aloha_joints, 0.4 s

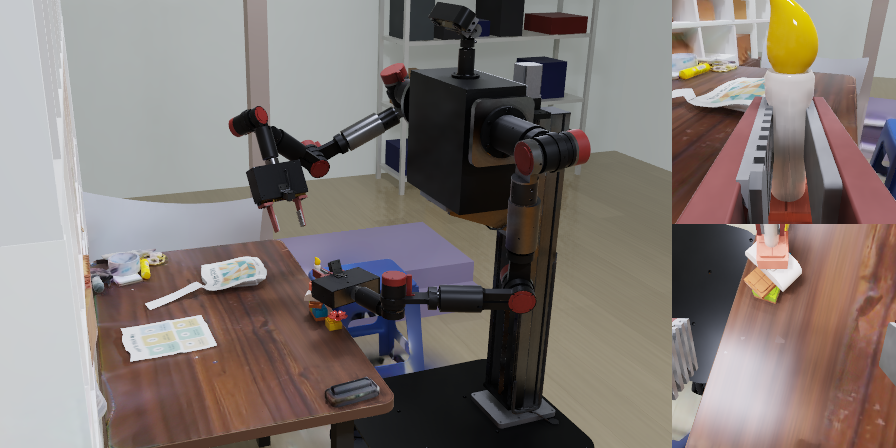R joints 154 -86 -107 -66 56 119 -68, 416 -127 218, -12 48 -87, 97 25 1, 70. L joints -84 -97 113 -92 -78 53 88, 374 -14 122, 26 -97 -4, -97 -26 1, 10. Camera 946 1676 904, -32 -88 -34, -94 34 0
[-1.468, -1.699, 1.972, -1.614, -1.366, 0.922, 1.539, 0.14, 2.688, -1.493, -1.876, -1.148, 0.986, 2.084, -1.188, 1.00]

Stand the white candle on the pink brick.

[-1.470, -1.701, 1.972, -1.612, -1.362, 0.923, 1.539, 0.05, 2.686, -1.497, -1.879, -1.145, 0.986, 2.083, -1.191, 0.99]
